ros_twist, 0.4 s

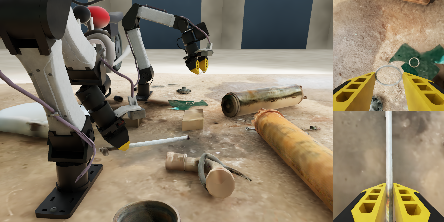R 68 -252 25, 44 19 -88, 48 -87 5, 10. L 290 385 145, 39 -23 -89, -62 -78 -7, 46. Camera 251 -934 330, -9 95 -28, 100 10 0

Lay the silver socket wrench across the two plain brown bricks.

right_twist: {linear: {x: 0.004, y: 0.002, z: 0.062}, angular: {x: 0.04, y: -0.03, z: 0.45}}
right_gripper: {position: 0.000}
left_twist: {linear: {x: -0.032, y: -0.137, z: 0.015}, angular: {x: -0.21, y: -0.20, z: -0.32}}
left_gripper: {position: 0.035}
